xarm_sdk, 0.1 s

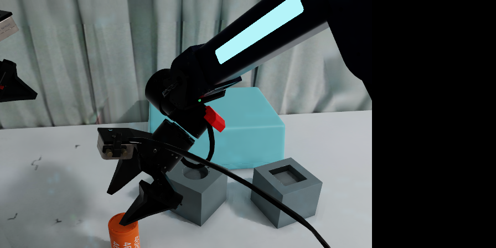R 320 107 119, -25 66 -70, -94 -35 1, 74. L 445 268 255, 56 -51 -66, 66 75 -2, 53. Camera -83 39 470, 88 -7 -48, -8 -100 0
right.set_servo_cartesian([319.5, 107.1, 119.4, 179.2, 45.2, -70.1])
right.set_gripper_position(649)
left.set_servo_cartesian([444.7, 267.7, 255.1, -177.9, 49.0, 140.4])
left.set_gripper_position(467)

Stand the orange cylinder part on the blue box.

right.set_servo_cartesian([315.1, 104.8, 96.5, 179.4, 45.1, -69.8])
right.set_gripper_position(650)
left.set_servo_cartesian([444.7, 268.0, 255.0, -177.9, 49.0, 140.5])
left.set_gripper_position(456)
